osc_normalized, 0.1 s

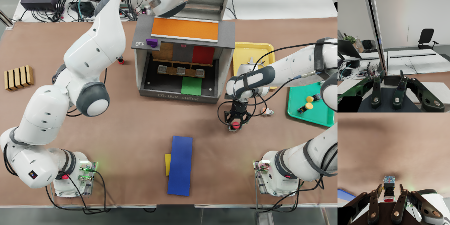R 194 -337 37, -65 2 -76, -4 -100 1, 56. L 716 -71 520, 88 -10 -47, -11 -99 1, 50. Camera -88 16 1042, 35 1 -94, 0 -100 -1

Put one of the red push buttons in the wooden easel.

[0.002, 0.002, 0.002, 0.000, 0.000, 0.000, -0.32, 0.000, 0.000, 0.000, 0.000, 0.000, 0.000, 0.76]
